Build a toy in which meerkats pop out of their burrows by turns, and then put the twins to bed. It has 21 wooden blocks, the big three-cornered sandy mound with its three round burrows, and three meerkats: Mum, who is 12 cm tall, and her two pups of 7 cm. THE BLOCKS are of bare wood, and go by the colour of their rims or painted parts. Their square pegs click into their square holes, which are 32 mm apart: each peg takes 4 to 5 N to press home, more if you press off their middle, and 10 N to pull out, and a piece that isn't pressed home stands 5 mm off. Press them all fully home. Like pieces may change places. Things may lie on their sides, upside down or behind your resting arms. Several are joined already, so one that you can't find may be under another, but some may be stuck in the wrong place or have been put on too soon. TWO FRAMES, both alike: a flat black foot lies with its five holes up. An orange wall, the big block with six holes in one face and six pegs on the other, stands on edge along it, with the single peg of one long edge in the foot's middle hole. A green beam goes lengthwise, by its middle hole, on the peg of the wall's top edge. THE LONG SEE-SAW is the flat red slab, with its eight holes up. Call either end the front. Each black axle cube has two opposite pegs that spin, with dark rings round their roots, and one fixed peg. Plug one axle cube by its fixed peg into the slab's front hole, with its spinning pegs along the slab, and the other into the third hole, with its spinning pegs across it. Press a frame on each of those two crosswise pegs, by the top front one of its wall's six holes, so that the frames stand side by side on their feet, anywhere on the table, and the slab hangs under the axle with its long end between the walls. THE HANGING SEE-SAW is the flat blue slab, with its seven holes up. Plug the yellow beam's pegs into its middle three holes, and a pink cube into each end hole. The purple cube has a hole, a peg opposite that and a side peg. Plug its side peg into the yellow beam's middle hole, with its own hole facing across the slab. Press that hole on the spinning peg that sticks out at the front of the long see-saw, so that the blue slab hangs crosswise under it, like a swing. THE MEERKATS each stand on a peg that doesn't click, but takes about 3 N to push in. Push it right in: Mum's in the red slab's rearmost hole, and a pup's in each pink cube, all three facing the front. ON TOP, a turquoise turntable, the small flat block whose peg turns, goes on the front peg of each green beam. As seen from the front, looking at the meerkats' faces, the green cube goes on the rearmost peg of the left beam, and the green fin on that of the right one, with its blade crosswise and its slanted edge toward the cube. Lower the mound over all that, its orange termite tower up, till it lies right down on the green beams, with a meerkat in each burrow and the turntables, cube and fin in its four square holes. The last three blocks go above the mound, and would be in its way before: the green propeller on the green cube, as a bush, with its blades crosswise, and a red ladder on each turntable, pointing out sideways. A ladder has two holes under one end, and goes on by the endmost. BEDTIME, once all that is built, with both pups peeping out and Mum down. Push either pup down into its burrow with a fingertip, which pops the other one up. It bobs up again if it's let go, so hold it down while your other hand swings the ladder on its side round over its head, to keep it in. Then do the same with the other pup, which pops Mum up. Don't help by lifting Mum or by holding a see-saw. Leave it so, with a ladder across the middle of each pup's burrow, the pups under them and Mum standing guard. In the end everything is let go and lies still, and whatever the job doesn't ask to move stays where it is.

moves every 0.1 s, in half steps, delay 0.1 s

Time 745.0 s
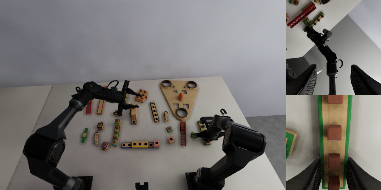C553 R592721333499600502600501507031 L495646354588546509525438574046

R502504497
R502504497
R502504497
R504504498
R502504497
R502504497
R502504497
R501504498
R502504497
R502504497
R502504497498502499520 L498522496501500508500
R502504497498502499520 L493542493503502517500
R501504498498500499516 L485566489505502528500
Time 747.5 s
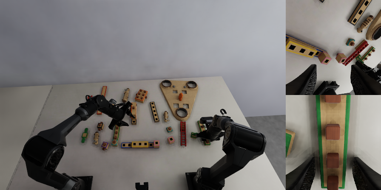C553 R592721333500600502600500506050 L481679344554584506565454561046

R501434498 L454560489520520537500
R500434500 L453556491522522535500
R498454499 L453550493522524535500
R497474498 L455548495522526535500
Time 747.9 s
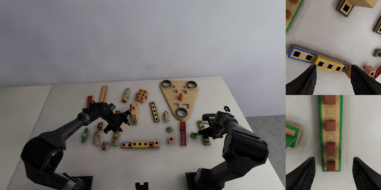C553 R593713333501600502600499506050 L474688341538592507579464550046

R497486498 L455542497521528532500
R497490500 L457538498521530532500
R497490500 L460534501521532530500
R497490500 L463530500521532530500
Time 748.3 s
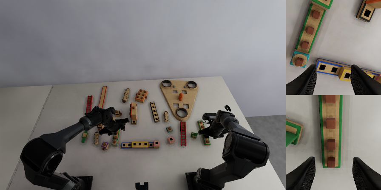C553 R593711333501600501600499506050 L464697338519597512592478532046

R497490500 L464528502522534528500
R497490500 L467524501520534527500
R497490500 L472522505520534524500
R499492502 L478520506519532521500
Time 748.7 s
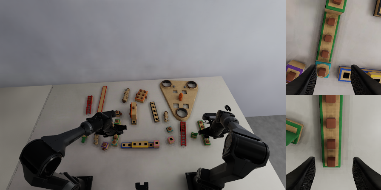C553 R593710333501600501600499506050 L457702337506598518599492512046

R499494502 L488514506515524513500
R499496502 L499514509510516507500
L505514511506508502500
L506516512506506499500
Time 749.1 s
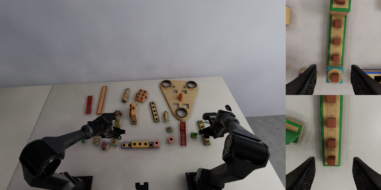C553 R593710333500600501600499507050 L454704337500597523600500500046

L506522509
L504526508
L504526508502504501500
L504520508
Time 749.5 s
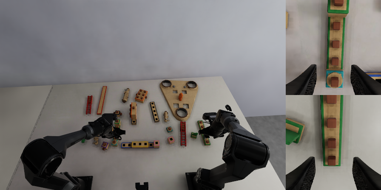C553 R593709333500600502600500506050 L455706338501597525600500498046

L504514505
L504510505
L505510504
L505510504
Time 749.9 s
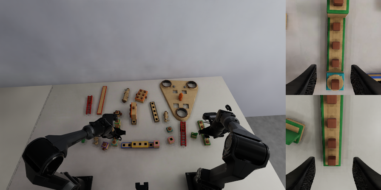C553 R593709333500600502600500506050 L454707338501597525600500497046

L505508504
L504508505
L504508505
L502508504
L505508504
L505508504
L505510504
L505508504
L505508504
L506516509
L509524514501502498500
L510536517
L510544520
L507534515
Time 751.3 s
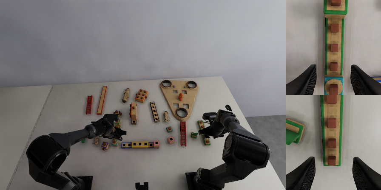C553 R593709333500600502600500506050 L455709339501597525600500496046

L503534512
L502534511
L502536511
L503528510
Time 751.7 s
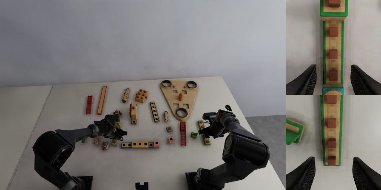C553 R593709333500600502600500506050 L456715341501597525600500495046

L504524508
L504524508
L504526508
L503522507
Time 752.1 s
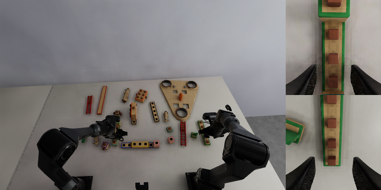C553 R593709333500600502600500506050 L456717341501597525600500495046

L503520507
L501522506
L502518504
L502514504
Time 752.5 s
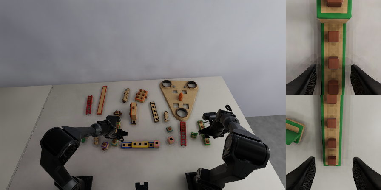C553 R593709333500600502600500506050 L456719342501597525600500495046

L503510502
L502510501
L503510502
L503510502
L502510501
L503510502
L503510502
L503510502
L503510502
L503510502
L502506501
